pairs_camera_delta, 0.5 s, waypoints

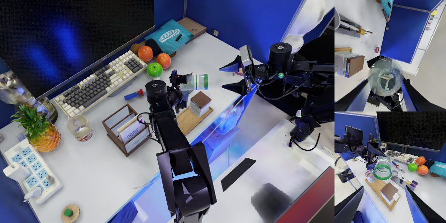R 202 -123 741, -97 8 22, 6 -81 58, 81. L 73 -104 753, 55 -55 62, -8 -78 -62, 56. Camera 766, 0 -56 -83

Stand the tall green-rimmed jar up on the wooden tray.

R: position x=-1 y=-2 z=-5 rotation rx=+0.4 ry=-1.8 rz=+0.7 grip=+1 | L: position x=+8 y=-11 z=+5 rotation rx=-0.1 ry=+5.0 rz=-2.7 grip=-41
